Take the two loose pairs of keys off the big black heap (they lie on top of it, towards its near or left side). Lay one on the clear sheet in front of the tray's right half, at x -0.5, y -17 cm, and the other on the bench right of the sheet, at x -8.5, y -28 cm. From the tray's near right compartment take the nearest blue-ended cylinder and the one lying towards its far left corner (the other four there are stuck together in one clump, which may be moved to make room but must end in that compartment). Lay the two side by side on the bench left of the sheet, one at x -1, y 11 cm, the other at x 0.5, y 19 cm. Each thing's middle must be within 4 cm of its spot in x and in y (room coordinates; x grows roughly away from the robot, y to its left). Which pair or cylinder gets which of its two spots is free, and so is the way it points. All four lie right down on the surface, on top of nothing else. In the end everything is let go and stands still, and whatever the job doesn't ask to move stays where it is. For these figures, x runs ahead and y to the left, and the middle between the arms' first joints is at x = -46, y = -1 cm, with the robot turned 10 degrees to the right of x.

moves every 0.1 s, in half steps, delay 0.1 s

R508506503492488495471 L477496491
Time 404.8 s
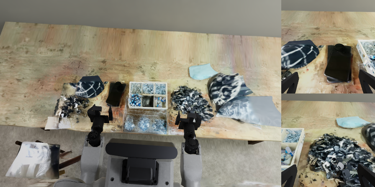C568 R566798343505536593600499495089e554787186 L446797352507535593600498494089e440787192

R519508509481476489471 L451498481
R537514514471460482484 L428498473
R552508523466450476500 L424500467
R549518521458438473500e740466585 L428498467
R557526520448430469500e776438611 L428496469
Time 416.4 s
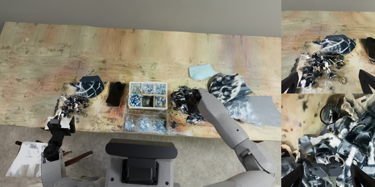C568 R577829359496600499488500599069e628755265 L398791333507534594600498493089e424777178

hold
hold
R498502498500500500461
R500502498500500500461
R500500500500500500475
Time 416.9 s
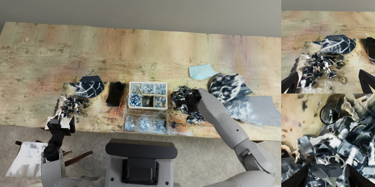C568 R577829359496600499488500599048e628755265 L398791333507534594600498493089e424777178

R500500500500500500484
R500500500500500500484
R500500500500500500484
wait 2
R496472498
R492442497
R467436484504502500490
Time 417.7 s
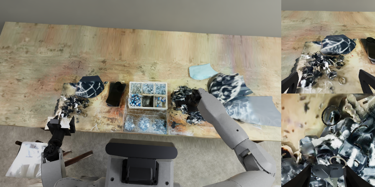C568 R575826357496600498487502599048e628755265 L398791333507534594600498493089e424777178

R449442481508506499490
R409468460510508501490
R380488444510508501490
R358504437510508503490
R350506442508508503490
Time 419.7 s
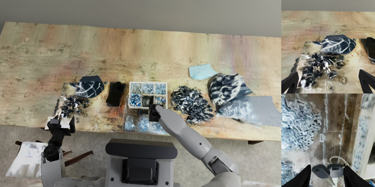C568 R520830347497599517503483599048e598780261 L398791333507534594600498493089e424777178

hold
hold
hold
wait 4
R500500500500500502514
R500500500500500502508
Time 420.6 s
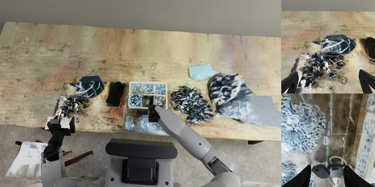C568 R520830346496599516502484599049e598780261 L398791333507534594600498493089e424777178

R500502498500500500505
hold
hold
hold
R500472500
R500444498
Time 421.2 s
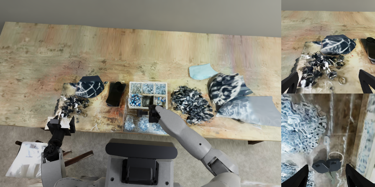C568 R519830345496599515502485599055e598780262 L398791333507534594600498493089e424777178

R504424506
R516414523502500500500e508484528
R535434548484502501500e499480550
R542458565468500504500
R545476577464500504500
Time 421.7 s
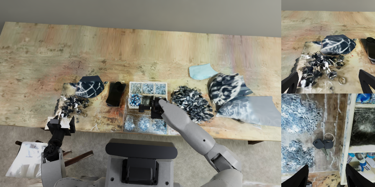C568 R524816349494600501501500600055e600775270 L398791333507534594600498493089e424777178

R547476583468502502500
R532492558476500502500e515442577
R527506540480500501500e516450559
R528510534492502501500
R521516519
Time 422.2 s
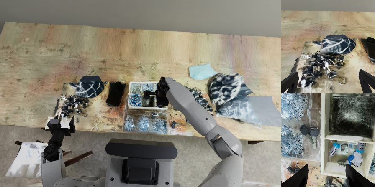C568 R531814363492598483502517598055e601766285 L398791333507534594600498493089e424777178

R506518500e517482509
R497516492e519478513
R506504500
R515490515
R509494509
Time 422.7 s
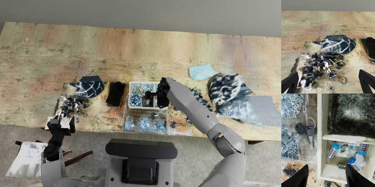C568 R531817362492598482501518598055e603764287 L398791333507534594600498493089e424777178

R504500502
hold
hold
R502514500500502500467
R500526498500502500467
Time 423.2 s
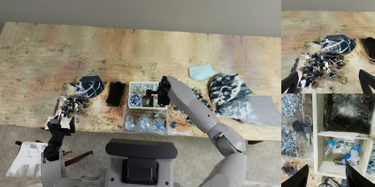C568 R532817363492598483501517599041e603763287 L398791333507534594600498493089e424777178

R498534494500502500482
R495534490e504496502
R491534491e506492506
R498528494
R506522502
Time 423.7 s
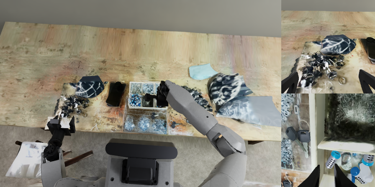C568 R531827361492598483502518598021e603764286 L398791333507534594600498493089e424777178

R502524496
R498518494
R498518494e504494504
R498522494e502494506
R502518498
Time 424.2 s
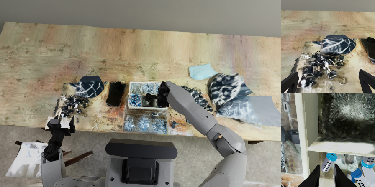C568 R531830361491598484502517599021e603764286 L398791333507534594600498493089e424777178

R504514500
R500508504512500499500
R501506508526500498500
R502510498516500499500
R503510488
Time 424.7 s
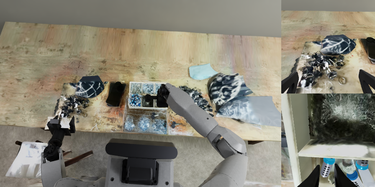C568 R531832362492600495503506600022e604765284 L398791333507534594600498493089e424777178

R502506496
hold
hold
hold
R500500500498500500485
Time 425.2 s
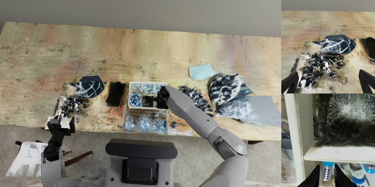C568 R531833361492599494503506600022e605765283 L398791333507534594600498493089e424777178

R500502500498500500485
R500500500498500500493
R498500500500500500495
R496500498500500500494
R496500498500498500494
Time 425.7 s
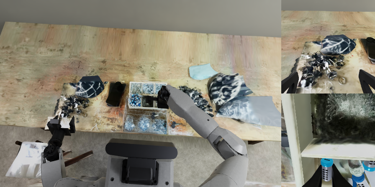C568 R532833362492599493504507600014e605765283 L398791333507534594600498493089e424777178

R498500498500498500494
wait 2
R502468502
R506438504
R502416506
R501408510
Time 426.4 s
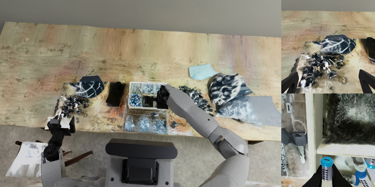C568 R531825360492599491502509600014e606763284 L398791333507534594600498493089e424777178

R469438486504488500490
R437470460506474502490
R398494444504466502490
R370508436502464502490
R355504455504460504490
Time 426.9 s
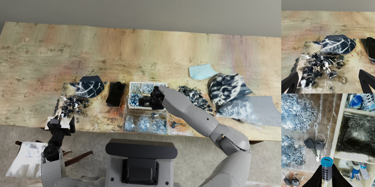C568 R515819351494600493483506598014e603761290 L398791333507534594600498493089e424777178

R350498470506456504490
R353496485506458504490e406500562
R353498489506460502490e398494563
R355500489506462502490
R351504486506462504490
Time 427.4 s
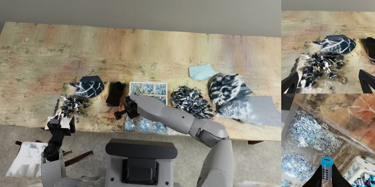C568 R480820344495600494450503586014e581764300 L398791333507534594600498493089e424777178

R364516479504476502490
R378526476502490502490e399506517
R421534483e432506506
R459538491
R492534503
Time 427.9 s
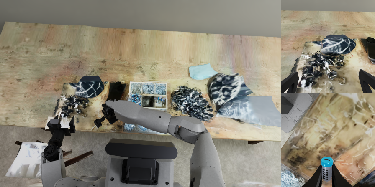C568 R455827338494600496439500579014e561765304 L398791333507534594600498493089e424777178

R502530506
R502520502
R500516498
R498508498
hold
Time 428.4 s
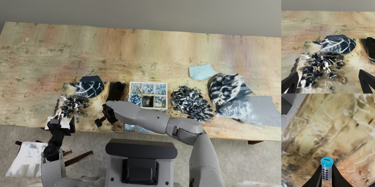C568 R456832339494600496441500581014e560767302 L398791333507534594600498493089e424777178

hold
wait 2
R500500502500500500514
R500500500500500500514
R500500500500500500511
hold
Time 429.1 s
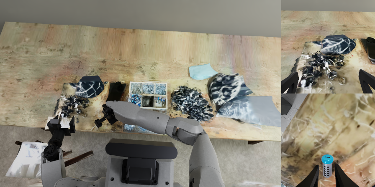C568 R456832339494600496440500580025e559767302 L398791333507534594600498493089e424777178

hold
hold
hold
R502470502
R504438504
R523424519500506500500
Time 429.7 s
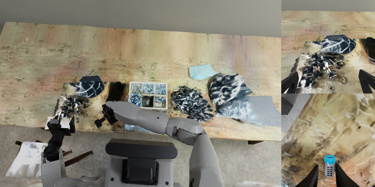C568 R456828338495600494439501580025e562766303 L398791333507534594600498493089e424777178

R543426543502512502500
R582448565500522502500
R611466575496528502500
R631476578496530500500e598470502
R637482571496532500500e598470496
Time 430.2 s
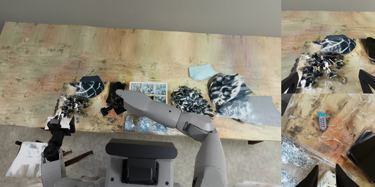C568 R473814352490599494455501589025e575760305 L398791333507534594600498493089e424777178

R639486567496536502500
R638488565496540504500
R644502553494540502500
R645514541492540503500
R630518534492536503500
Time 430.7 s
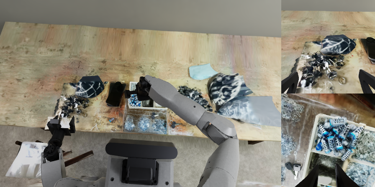C568 R506811368485599495485502599025e594756300 L398791333507534594600498493089e424777178

R616518531494532502500
R584524523496522500500
R557532512496514500500
R526532502498506500500
R512530497
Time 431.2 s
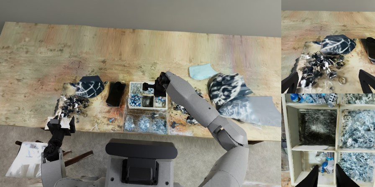C568 R525816375483598496503505600025e603757294 L398791333507534594600498493089e424777178

R506522498
R506516500
R502508500
hold
hold
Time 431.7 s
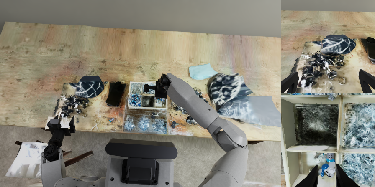C568 R526819374483598496503505600025e603758293 L398791333507534594600498493089e424777178

hold
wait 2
R500514498500500500475
R500528498500500500475
R500540496498500500489
R499542492
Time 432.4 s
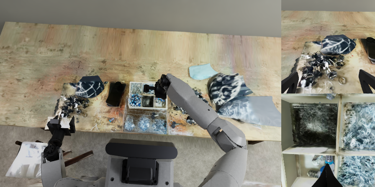C568 R526823375483598496503505600000e603760292 L398791333507534594600498493089e424777178

R499530482
R498518474
R500508468
R504502466e512514471
R506502466e512516469
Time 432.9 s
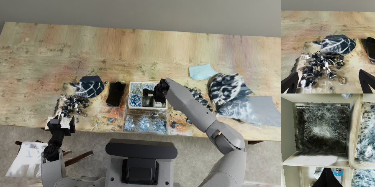C568 R525827369482598496502505600000e603762288 L398791333507534594600498493089e424777178

R506506462
R506506464
R506504468
R507492486
R506480498
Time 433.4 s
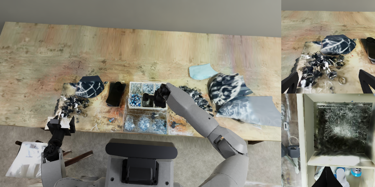C568 R525827362482598495502506600000e605764284 L398791333507534594600498493089e424777178

R507464514508500497500
R508450524514502499500e508498495
R511456539524504498500e505506486
R513474545532504498500
R508504526524502496500
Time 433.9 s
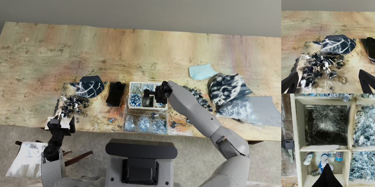C568 R526817371482598512505488599000e606764283 L398791333507534594600498493089e424777178

R507520510514500499500
R507520508506500500500
R506520506
R506516504e485518489
R500510502e483520487
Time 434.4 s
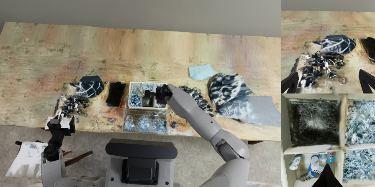C568 R528821373483597518505483598000e606766280 L398791333507534594600498493089e424777178

R496508496
R495510490
R500504496
hold
hold
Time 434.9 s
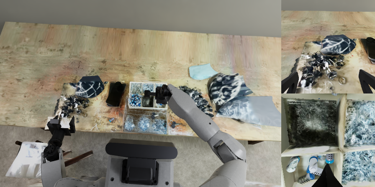C568 R527822372483597517505483598000e604769279 L398791333507534594600498493089e424777178

hold
R504514504500500500520
R507528508500500500520
R505532510500500500516
R499526510
R494514506
R494512504e484514493
